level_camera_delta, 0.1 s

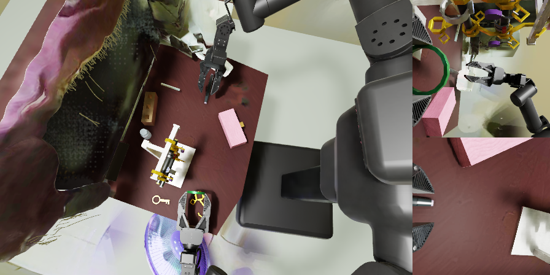R -3 778 410, -22 82 -52, -97 -16 17, 38. L -36 758 -2, 9 -1 100, 100 1 -9, 63. Camera 859, 0 97 26, 100 0 0

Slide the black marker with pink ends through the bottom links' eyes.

R512506544512505486499 L500500500500500500459
